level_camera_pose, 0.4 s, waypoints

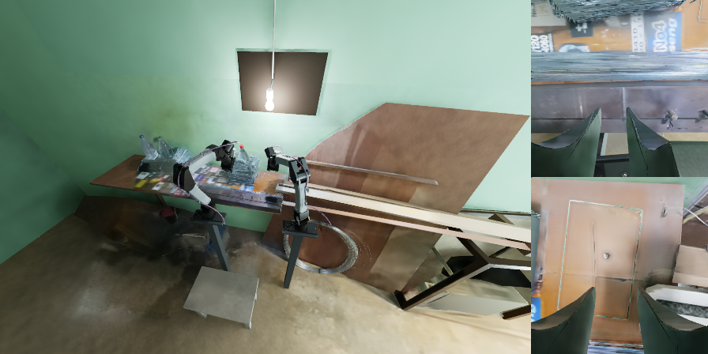R 63 784 1047, 8 71 70, 99 4 -15, 39. L -252 706 933, 13 83 54, 97 0 -24, 24. Camera 934, 0 63 77, 100 0 0
R516696512508571570599504485039 L437676483513583554597500476024

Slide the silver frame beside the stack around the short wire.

R515695512507571570599505485040 L437677483513583554597500476024
